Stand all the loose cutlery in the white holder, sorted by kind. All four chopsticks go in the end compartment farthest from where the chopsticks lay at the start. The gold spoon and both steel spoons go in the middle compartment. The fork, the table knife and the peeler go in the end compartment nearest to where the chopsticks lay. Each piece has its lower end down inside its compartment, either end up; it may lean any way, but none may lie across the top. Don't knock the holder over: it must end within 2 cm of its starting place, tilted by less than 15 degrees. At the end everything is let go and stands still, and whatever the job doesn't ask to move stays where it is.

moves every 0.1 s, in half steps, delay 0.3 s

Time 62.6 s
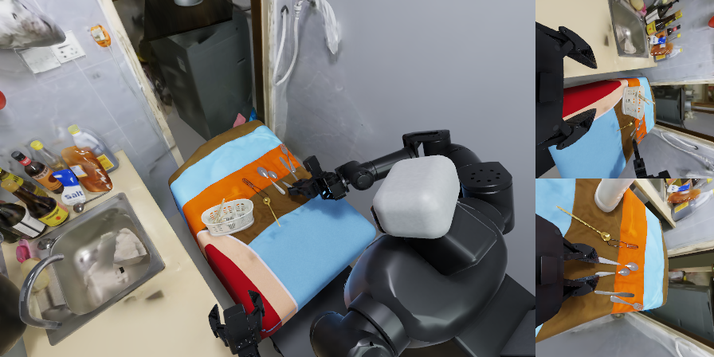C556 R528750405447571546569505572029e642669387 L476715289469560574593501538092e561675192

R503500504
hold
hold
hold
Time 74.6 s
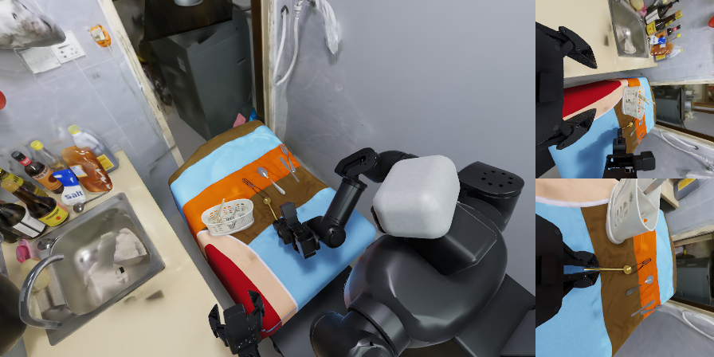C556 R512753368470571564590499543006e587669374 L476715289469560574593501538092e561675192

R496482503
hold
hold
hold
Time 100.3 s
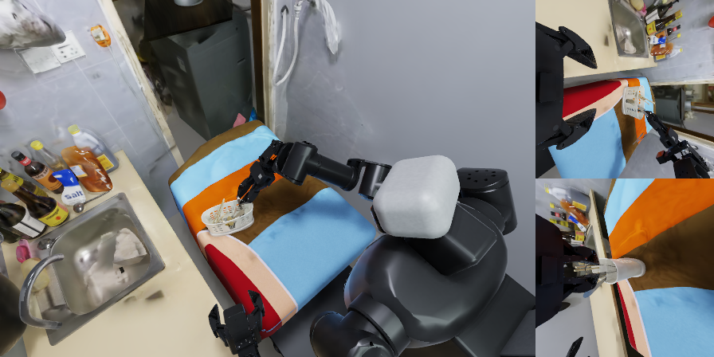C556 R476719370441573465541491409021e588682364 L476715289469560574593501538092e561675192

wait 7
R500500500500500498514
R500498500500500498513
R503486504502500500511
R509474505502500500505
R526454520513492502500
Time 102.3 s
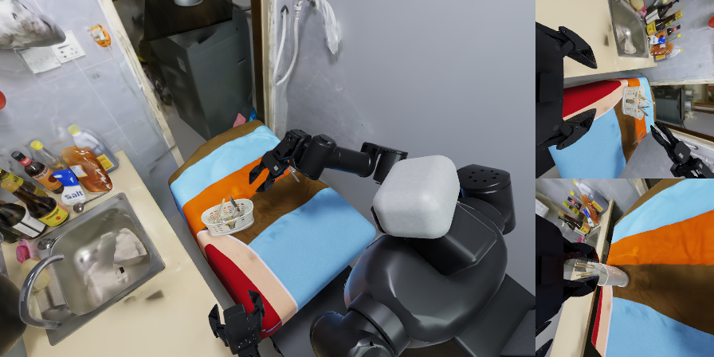C556 R490713382446582482563526426032e604678377 L476715289469560574593501538092e561675192

R569562547554464486500
R569558549554464484493
R571558548554466483493
R571556546555466478494
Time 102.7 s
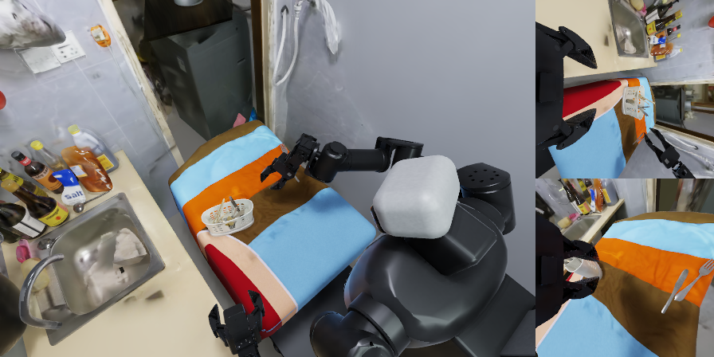C556 R502724392452587504580546460038e618676383 L476715289469560574593501538092e561675192

R573556544555466476500
R573554544552466475500e543494503
R573554544550466475500e542498499
R574556542548468473500
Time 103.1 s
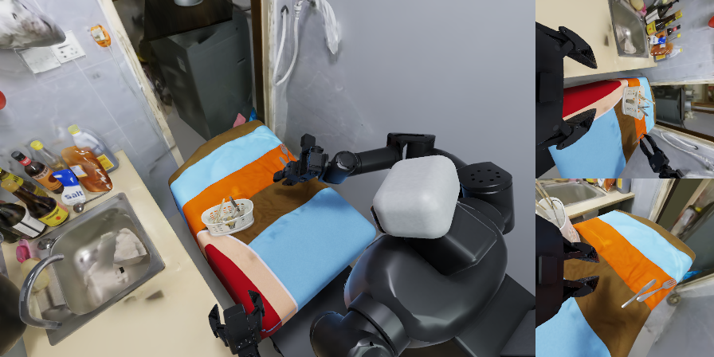C556 R515735402459587528590543500032e628673386 L476715289469560574593501538092e561675192

R576556542548468473500
R563546536541474477500
R554536531533480480500
R534522520522486486500
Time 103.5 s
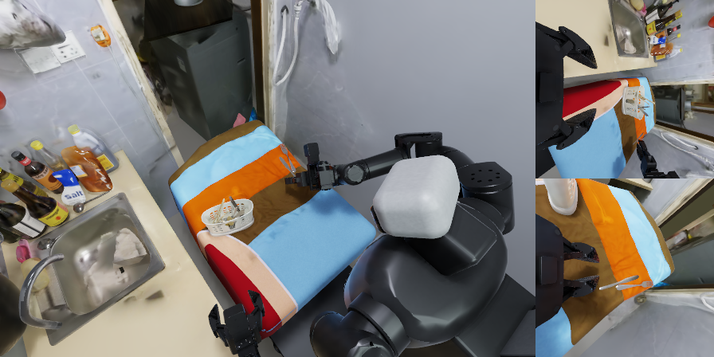C556 R528744411463579549591521535031e636671387 L476715289469560574593501538092e561675192

R525516514513490492500
R512506508508496497500e510504496
R509504507
R507504503
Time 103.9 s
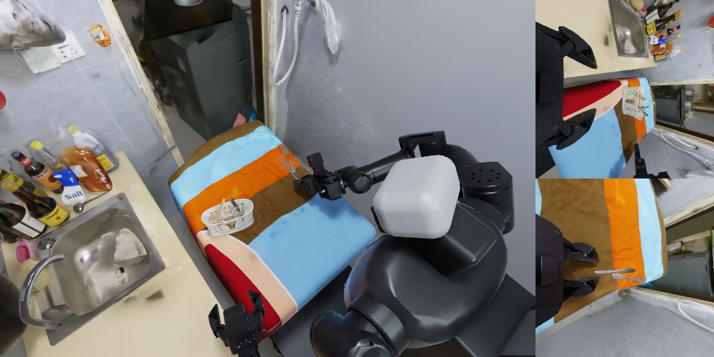C556 R537751416464572560587503549031e640671387 L476715289469560574593501538092e561675192

R503500504
R503500504
R503500504
R503500504
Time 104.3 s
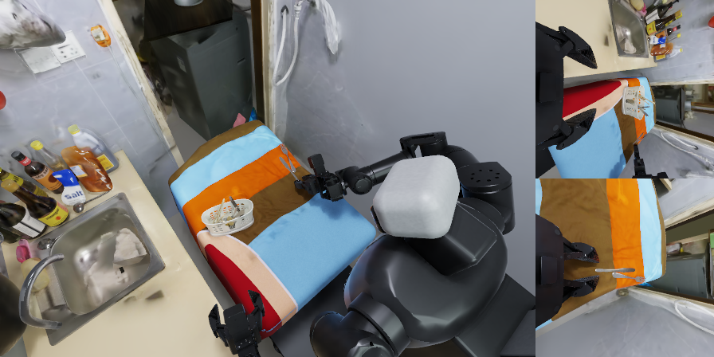C556 R538751416464570561587501550031e640671386 L476715289469560574593501538092e561675192

R503500504
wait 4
R496510513
R490518524
R488522524
R489522518
R492520512
R493518507
R494514503
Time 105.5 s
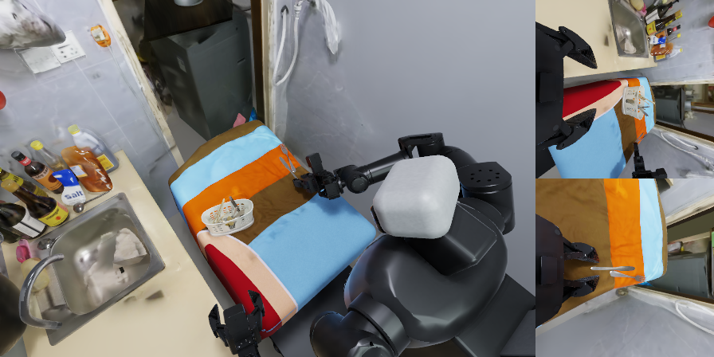C556 R537755421465570562587500550031e638672386 L476715289469560574593501538092e561675192

R498510500
R499508496
R501508496
R501508494498498498468
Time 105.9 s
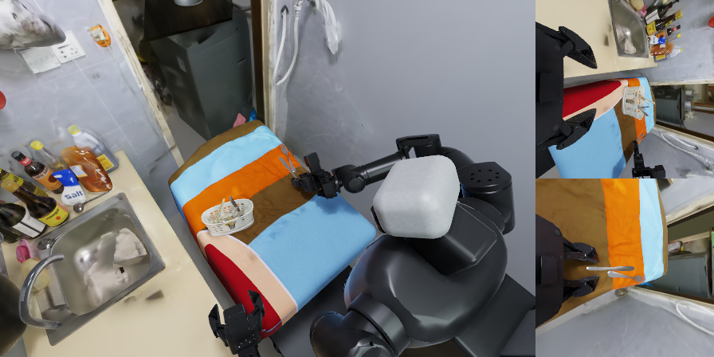C556 R535757423464570562587500550031e637673386 L476715289469560574593501538092e561675192

R503508493498498498468
R503508491498500498477
R503510491498500498485
R503500493498500498485
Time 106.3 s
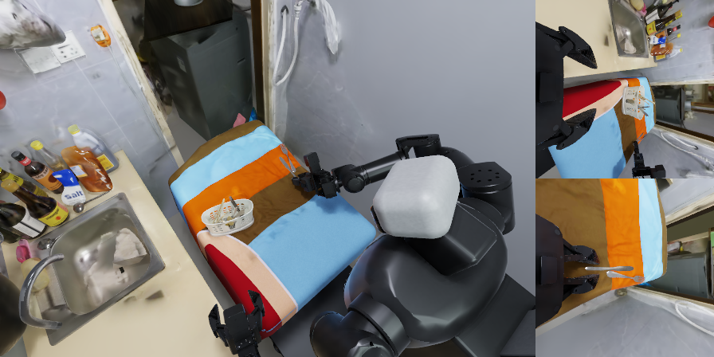C556 R535757423464570562587500550019e636673386 L476715289469560574593501538092e561675192

R503490493498498498485
R503470493
R502452500
R496440503
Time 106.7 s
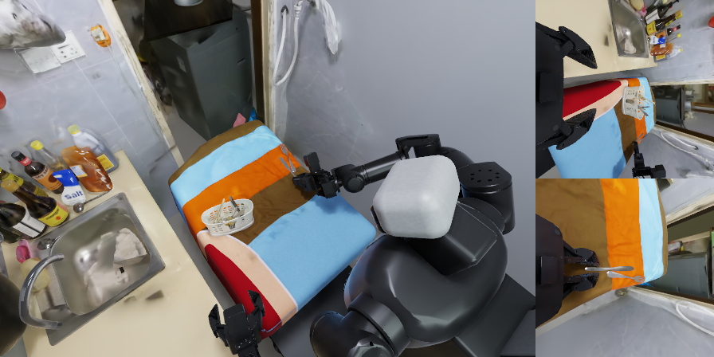C556 R535756423465570561587500550016e637672386 L476715289469560574593501538092e561675192

R494438503e517488503
R496462503e512498500
R498486502
R504504497
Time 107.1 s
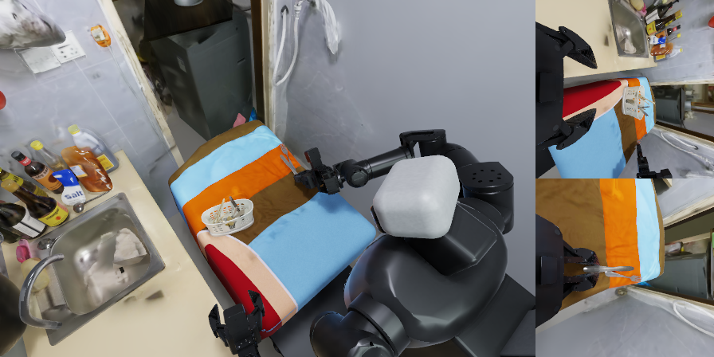C556 R536748422465571561586499551016e639669388 L476715289469560574593501538092e561675192

hold
hold
hold
hold
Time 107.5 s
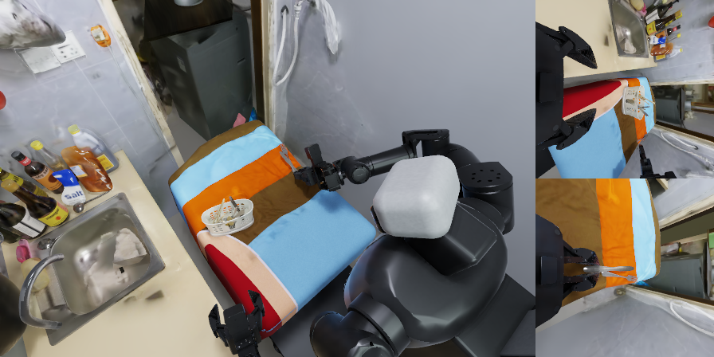C556 R535745422464571561586500550016e640669388 L476715289469560574593501538092e561675192

R493492495494504503490
R486486488491508506490
R465462474481514509490
R450448456470520513490
R430426447463526519490
R423416444457530522490
R419412441455532522490
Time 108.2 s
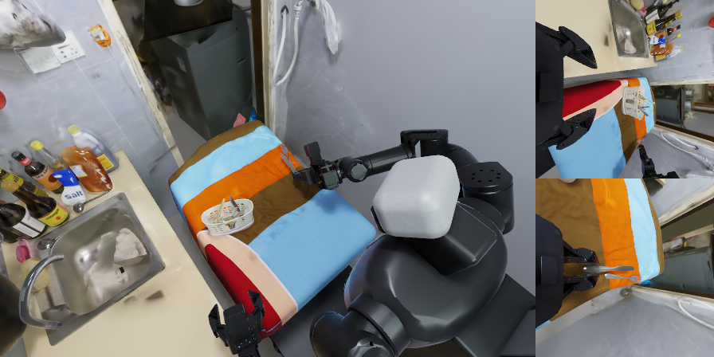C556 R533742418467576556590508543016e637669388 L476715289469560574593501538092e561675192

R423412442455532520490
R423412442455532520490
R426412446455534520490
R428414448454534518490
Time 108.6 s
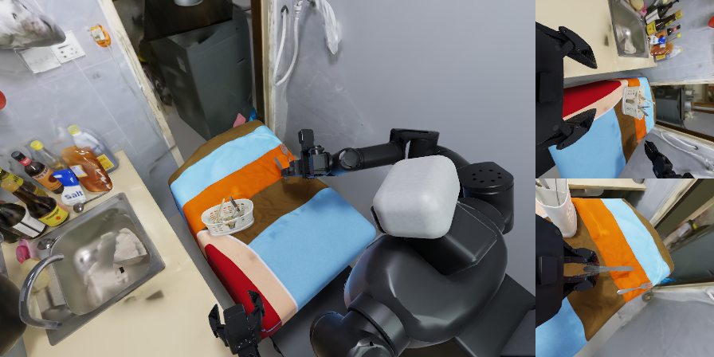C556 R519727406467587537594529516016e627670388 L476715289469560574593501538092e561675192

R430416447454534518490
R432416449454534518490
R434418449454534516490e430474492
R438422450453534512490e432462494
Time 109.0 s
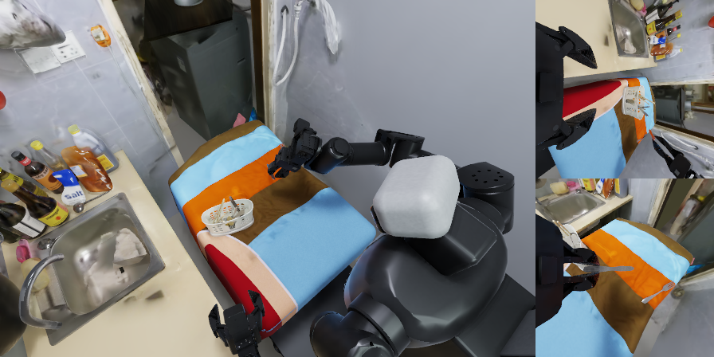C556 R506711395463591516590540481016e613671385 L476715289469560574593501538092e561675192

R440422456457534511490
R441428453455534510490
R443434455453534508490
R449442462452534506490
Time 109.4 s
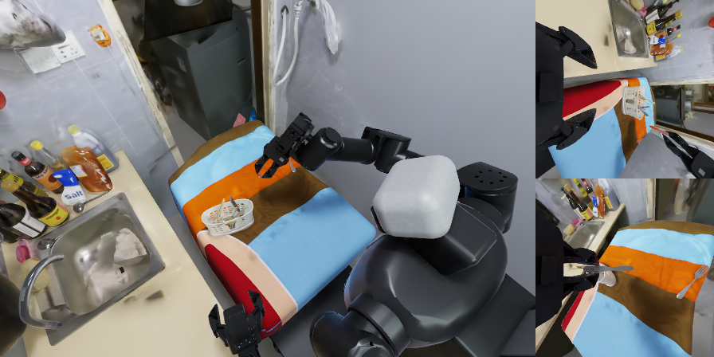C556 R494697385456590496576535446016e599668382 L476715289469560574593501538092e561675192

R451448464452532504490
R456470469451530500490e456472479
R459488473451526498490e462476480
R474524490467518496490
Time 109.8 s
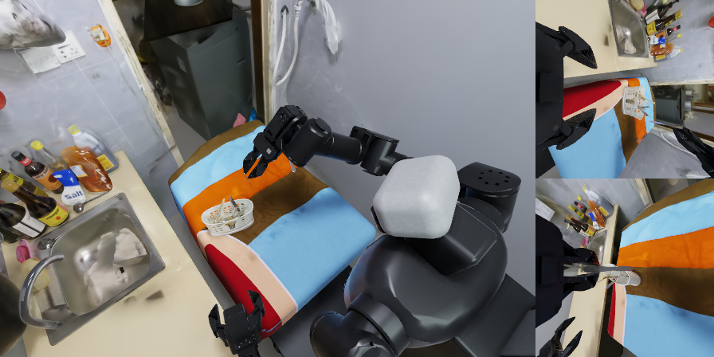C556 R484685376449583479558515420016e587663377 L476715289469560574593501538092e561675192

R485550495479510498490
R497572492489504498490
R501576494
R501576494
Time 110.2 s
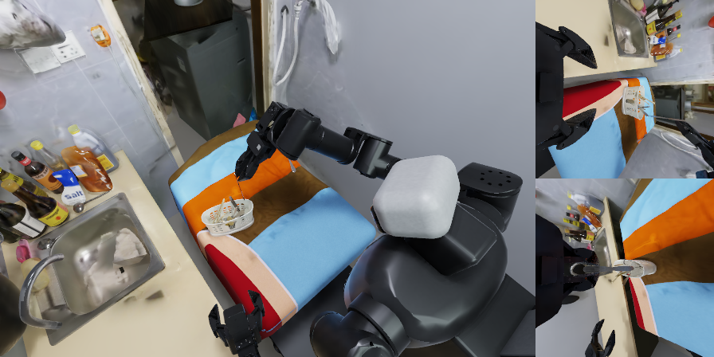C556 R477686372446576465545491411016e580662373 L476715289469560574593501538092e561675192

R501576496
R503576495500502500490
R503574495
R503554495
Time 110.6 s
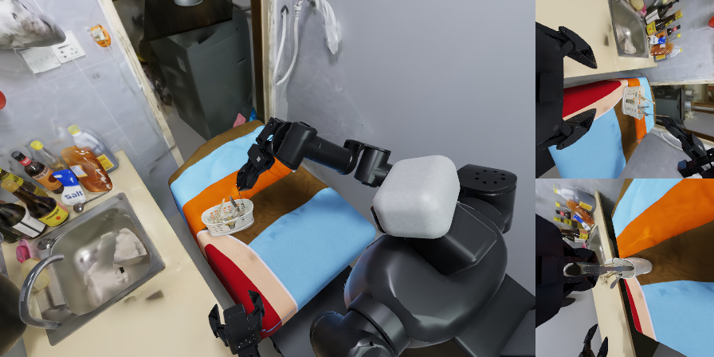C556 R477701372446576464544488411016e583670370 L476715289469560574593501538092e561675192

R502536498
R498514500
hold
hold
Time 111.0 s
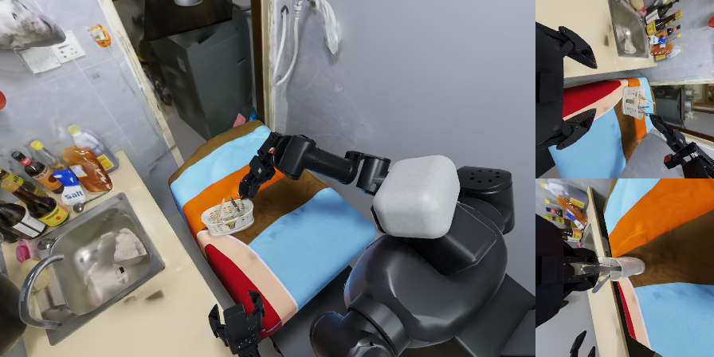C556 R477714371446576464543488411016e585676367 L476715289469560574593501538092e561675192

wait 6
R500498500500500500514
R500498500500500500513
R505488503500500500511
R509476505500500500505
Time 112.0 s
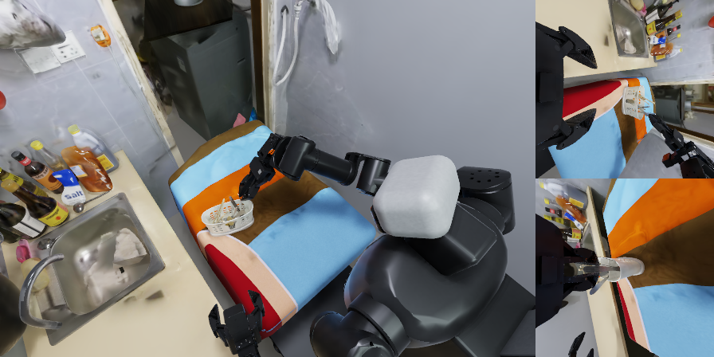C556 R477715371446576464543488410016e585677367 L476715289469560574593501538092e561675192

R522454521510496500500
R534440533518490501500
R544468555537480504500
R553508570551470503500
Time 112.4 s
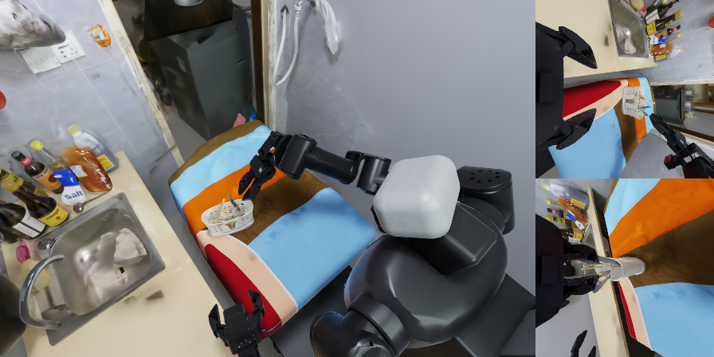C556 R478711371446576464544489411027e586676368 L476715289469560574593501538092e561675192

R559546573555468499500e578494551
R557558571554468497500e577492543
R557564569554468493514
R559566569553468491514
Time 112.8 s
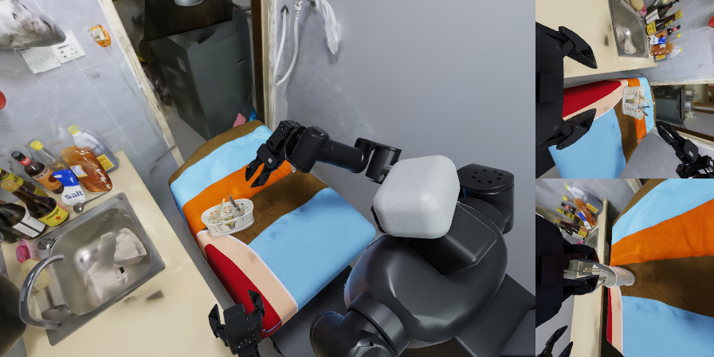C556 R487707383448582478557515419027e596674377 L476715289469560574593501538092e561675192

R561570569554468486511
R565572570554468484500
R564568564551468481493
R566564564551470477493
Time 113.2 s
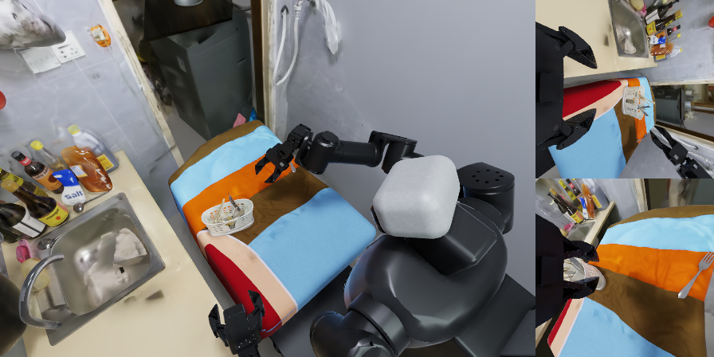C556 R497719397454589500574539446038e609672384 L476715289469560574593501538092e561675192

R566560562550470475494
R569562561550470471500
R571560561549472469500
R571558559549472469500e528506499
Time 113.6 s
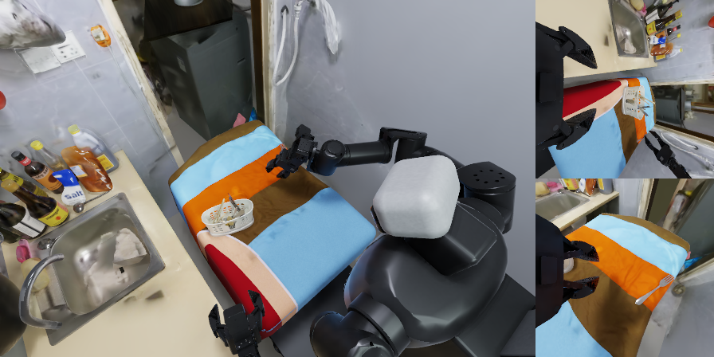C556 R509731411463589525588542481036e619670387 L476715289469560574593501538092e561675192

R571556559545472470500e528510497
R572560554544476470500
R561548546536480475500
R551540534529482479500
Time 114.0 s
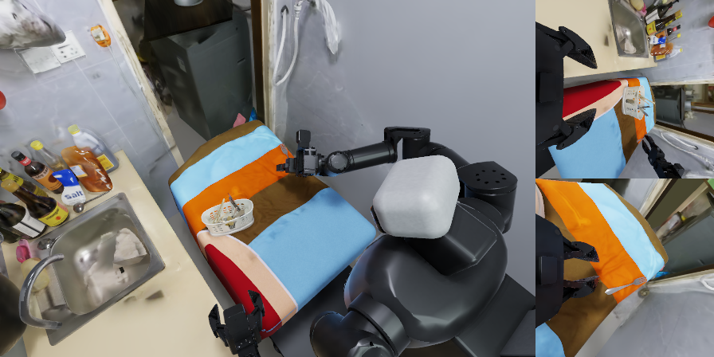C556 R521741423472582549596525513034e624668389 L476715289469560574593501538092e561675192

R535526524520490484500
R525518516510494490500
R511506506505496495500
R507502503
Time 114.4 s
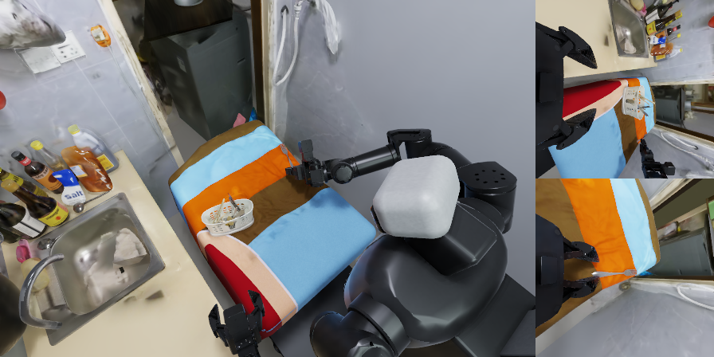C556 R531750431476572565595505530034e627669388 L476715289469560574593501538092e561675192

R505500503
R505502503
R504502501
R504502501
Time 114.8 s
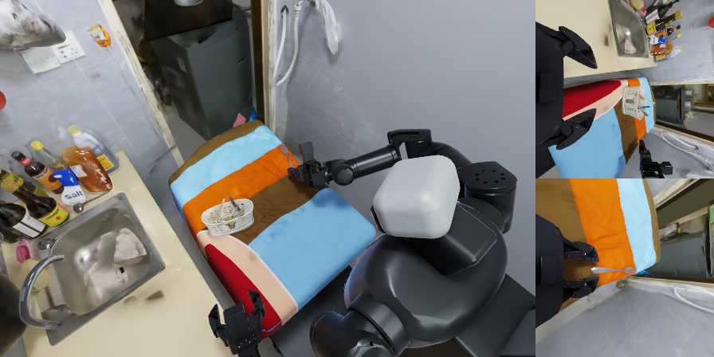C556 R533751433477571567594500533034e627670388 L476715289469560574593501538092e561675192

R504500501
R504500501
R504502501
R504502501
R504502501
R504502501
R504502501
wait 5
R498508513
R494518523
R492524522
R490524514
R493522509
R495522505
R496516501
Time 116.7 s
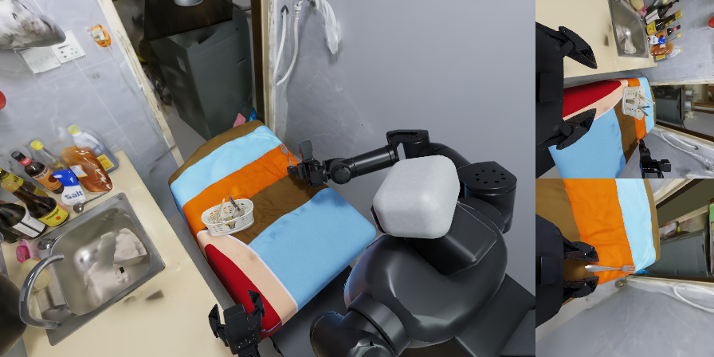C556 R533754437477570567595500532034e626670388 L476715289469560574593501538092e561675192

R497512496
R497508494
R497508494
R499508492498500500466
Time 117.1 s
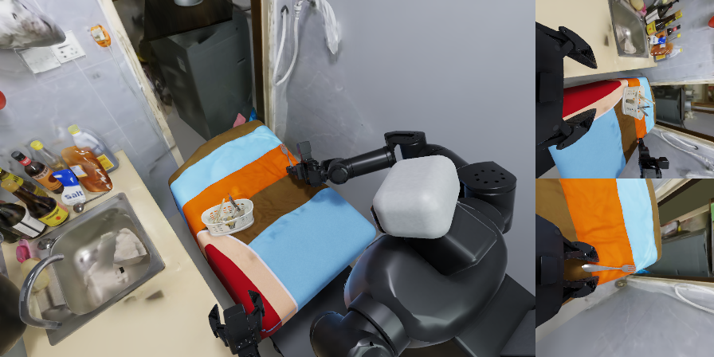C556 R532757439477570568595500532034e624671387 L476715289469560574593501538092e561675192

R498508490498500500466
R498508490498500498475
R498508490498500498484
R498500490498500498484
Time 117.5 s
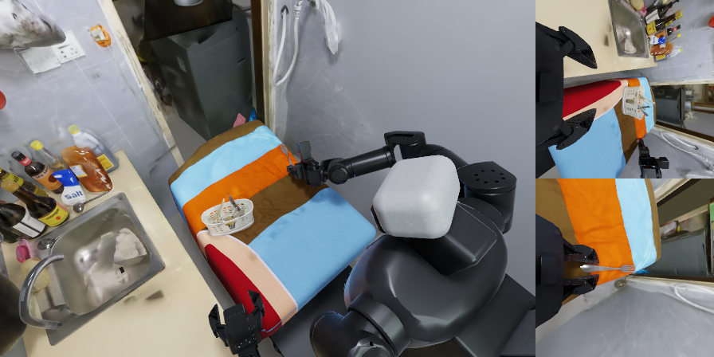C556 R532756440477570568595500532021e624671387 L476715289469560574593501538092e561675192

R498490490496500501484
R499470492
R500450498
R494438503
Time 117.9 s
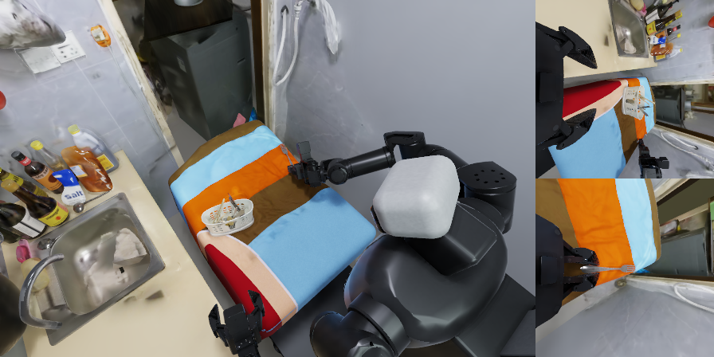C556 R532756439478570568595500531017e624671387 L476715289469560574593501538092e561675192

R492438501e517486507
R494462501e511496502
R494484501
R499502496
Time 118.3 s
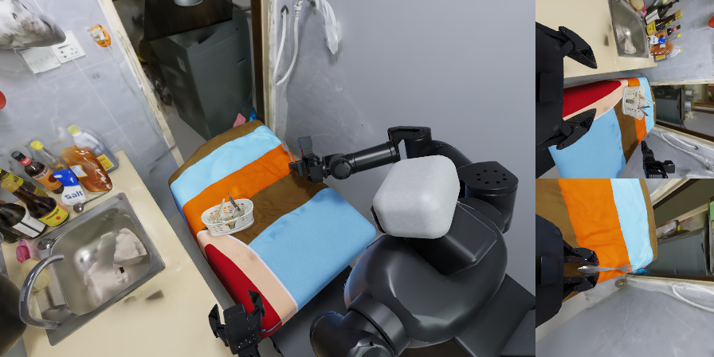C556 R533748438478571567595500532017e626668389 L476715289469560574593501538092e561675192

R499502496
hold
hold
hold
hold
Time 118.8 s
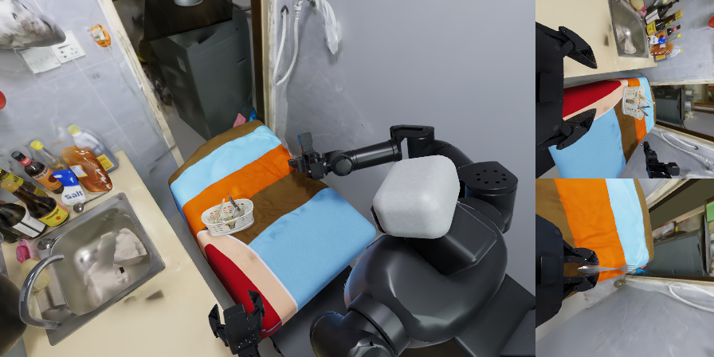C556 R532744439477571567595501531017e628667389 L476715289469560574593501538092e561675192

R492490491496502503490
R485482484491506506490
R463460462480514512490
R448442444471520517490
R424416426462524525490
R422408422456528528490
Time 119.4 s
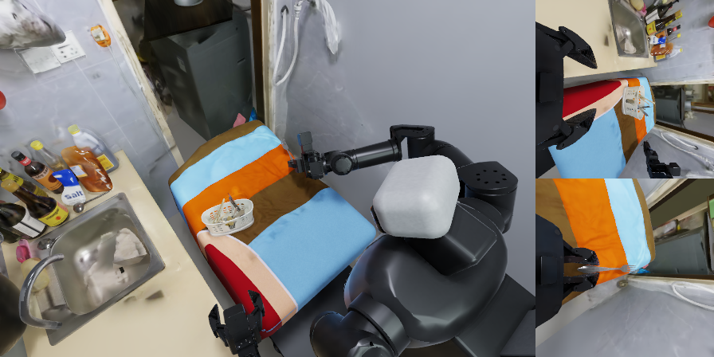C556 R531743436479574563596504528017e627667389 L476715289469560574593501538092e561675192

R417402419454530528490
R421404420454530526490
R423406422456530526490
R426406424454532526490
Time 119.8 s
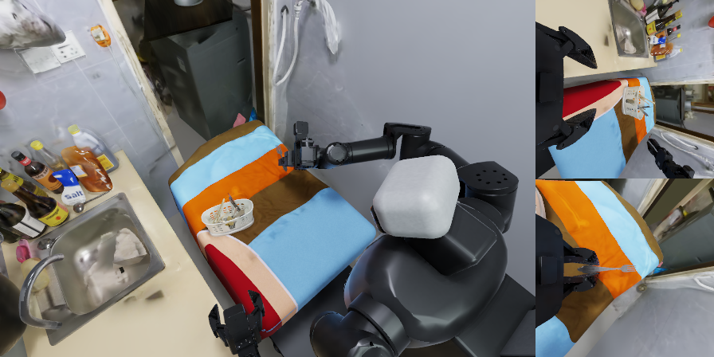C556 R518729421477587544597524505017e620666389 L476715289469560574593501538092e561675192

R428408423453532524490
R430408425453534524490
R434412426453534522490
R437414428453532520490e439472486
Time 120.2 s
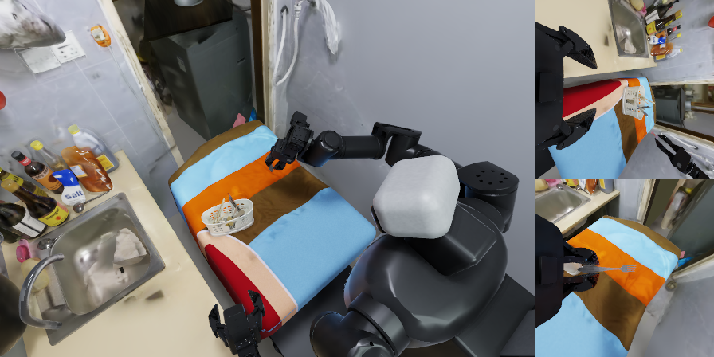C556 R504711404469593520589536473017e608666387 L476715289469560574593501538092e561675192

R440418433452532516490e441468486
R441420439452534516490
R445430441450532515490
R451440442449532511490
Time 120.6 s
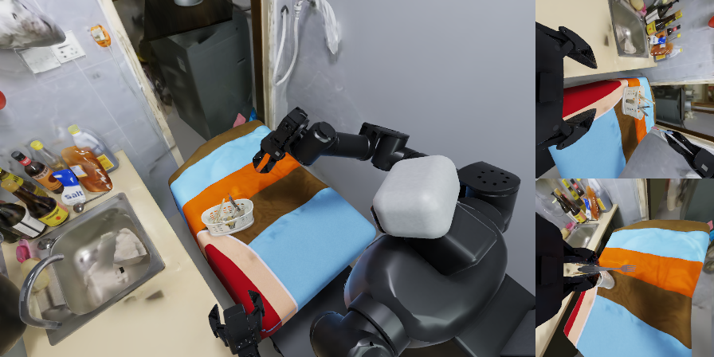C556 R492695389458591497573532440017e596664383 L476715289469560574593501538092e561675192

R457460451448530507490e457482477
R460476454450526503490e464484480
R474514478463518498490
R483544487475510498490
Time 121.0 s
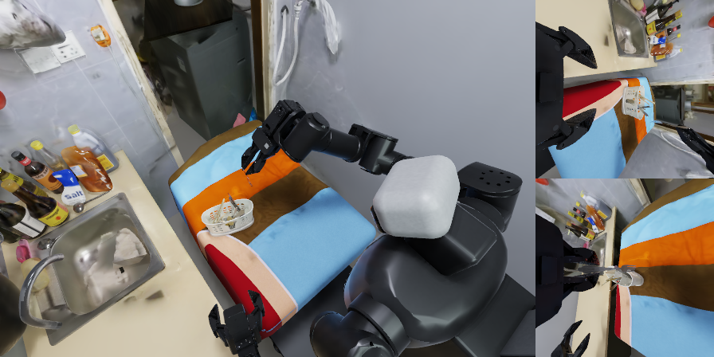C556 R482683377447582476554511417017e585662377 L476715289469560574593501538092e561675192

R497574494487506498490
R501580496
R501582494e521542490
R502582498e520540488
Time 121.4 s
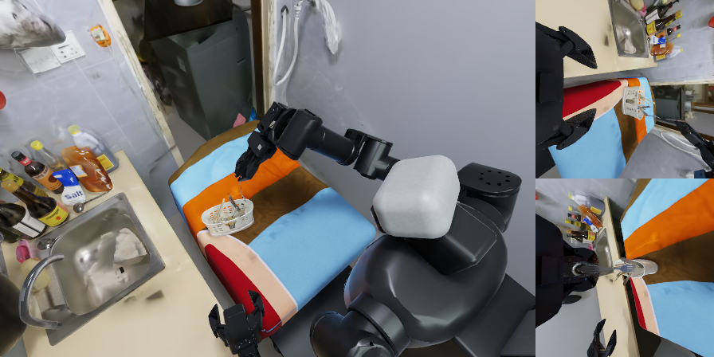C556 R477686372444575464545491411017e581663373 L476715289469560574593501538092e561675192

R506580499
R506580497500502498490
R504560499
R502542502
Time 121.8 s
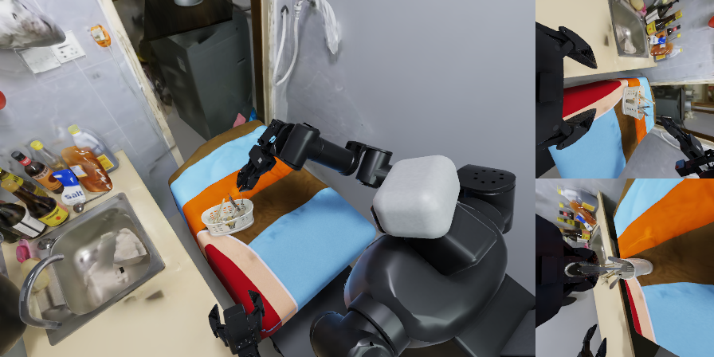C556 R477702371444574464545490411017e584672370 L476715289469560574593501538092e561675192

R501518504
R499506504
hold
hold
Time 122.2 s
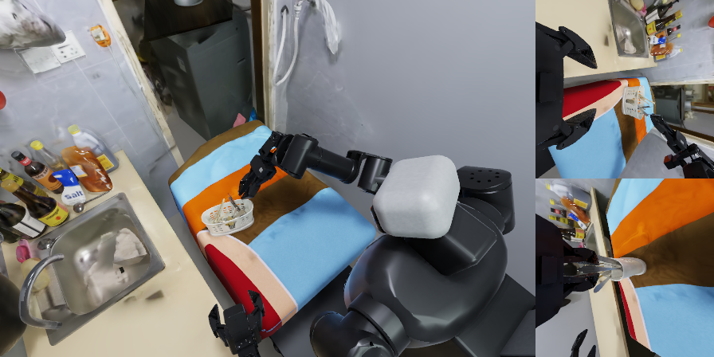C556 R478712371444575464544489411017e587677368 L476715289469560574593501538092e561675192

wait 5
R500498500502502500514
R500498500502502500513
R504492497500500500511
R506488501500500500505
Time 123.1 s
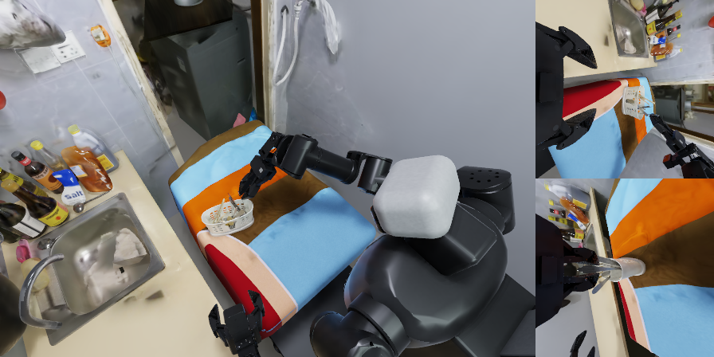C556 R478713371444575464543490410017e587677368 L476715289469560574593501538092e561675192

R516468507
R522450512
R528434521
R534430522
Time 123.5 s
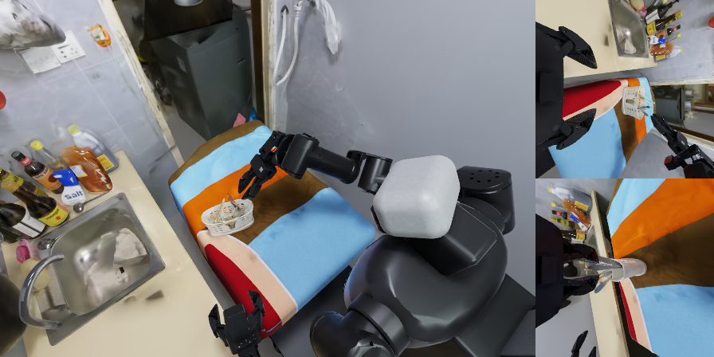C556 R478710372444575465543490410028e587677369 L476715289469560574593501538092e561675192

R535442524
R532456521
R523474514
R516484509
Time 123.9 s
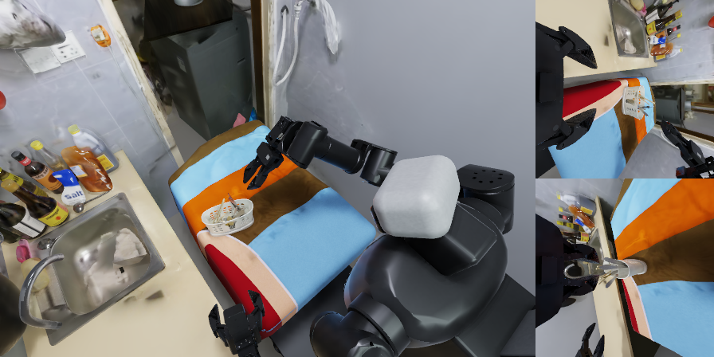C556 R484698375443575465543490410028e589672374 L476715289469560574593501538092e561675192

R509494503
R506500501
R504502499
R504502499
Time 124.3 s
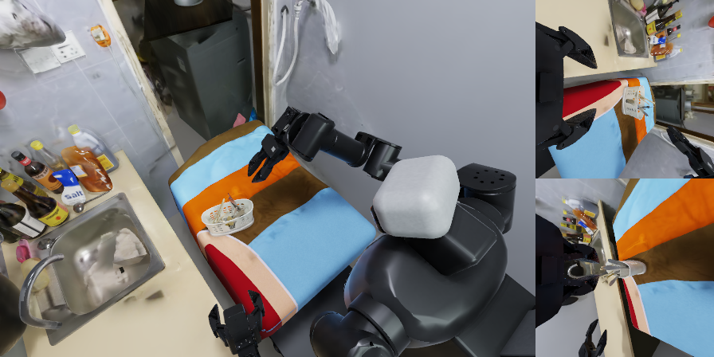C556 R487693378443575465543491410028e592670377 L476715289469560574593501538092e561675192

R504502499
R504502499
R504504499
hold
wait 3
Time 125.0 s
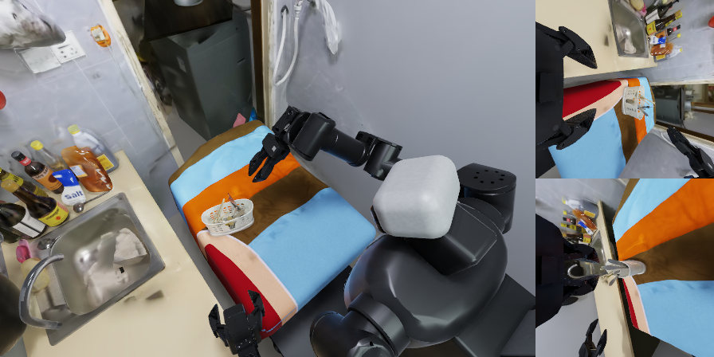C556 R488693378443575465543491410028e592670377 L476715289469560574593501538092e561675192

hold
hold
hold
hold
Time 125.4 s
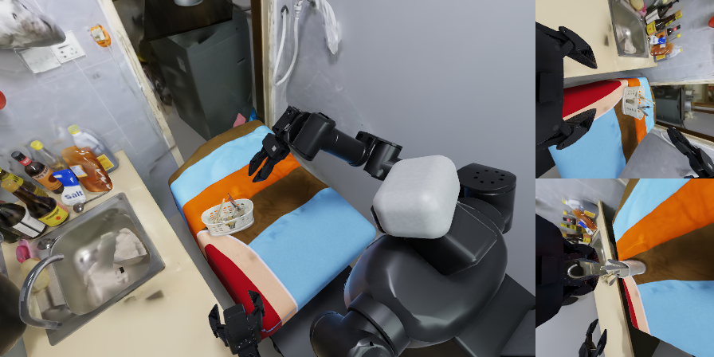C556 R488693378443575465543491410028e592670378 L476715289469560574593501538092e561675192

hold
hold
hold
hold
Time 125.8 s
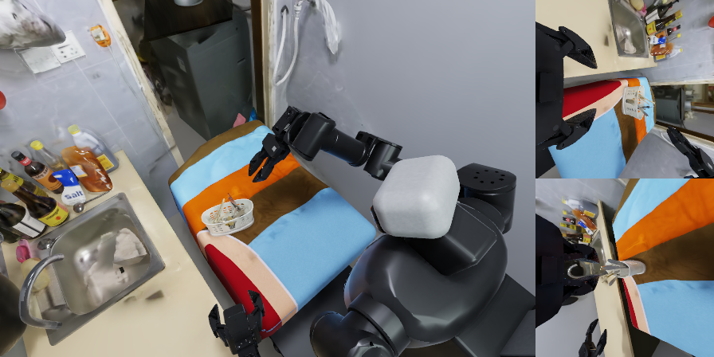C556 R488693378444575465543491410028e592670378 L476715289469560574593501538092e561675192

hold
